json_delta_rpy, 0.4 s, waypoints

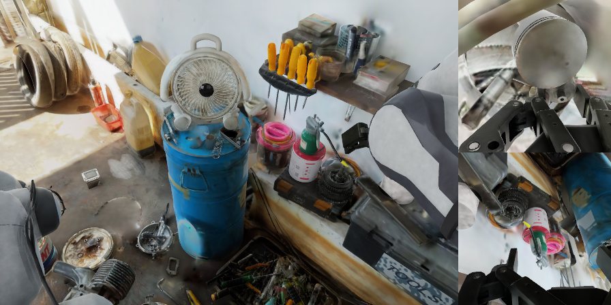R 351 -300 739, 49 3 -87, -2 100 2, 88. L 516 729 93, -11 29 -95, -87 44 24, 38. Camera -110 5 1150, 74 -4 -67, -3 -100 2

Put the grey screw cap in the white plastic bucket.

{"left": {"position": {"x": 1.3, "y": 2.1, "z": -6.6}, "rotation": {"roll": -1.5, "pitch": -0.6, "yaw": -0.1}, "grip": 0.00}}
